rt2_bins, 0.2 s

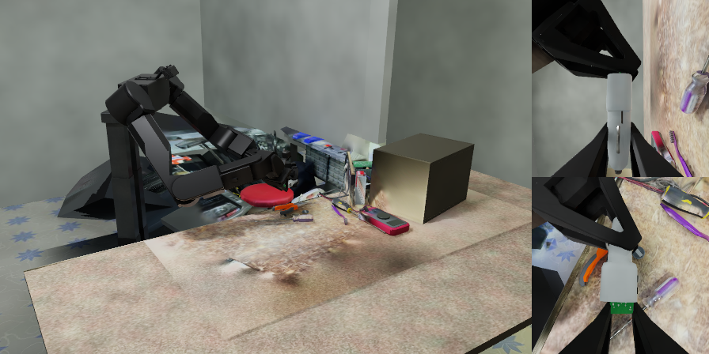R 538 -113 120, 33 46 -82, 86 -51 5, 19. L 573 -57 126, 30 -95 6, 7 -4 -100, 18. Camera 642 -1830 793, -9 93 -34, 100 10 0

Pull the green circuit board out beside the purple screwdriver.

0 125 119 129 127 128 128 255 129 129 126 128 128 129 225
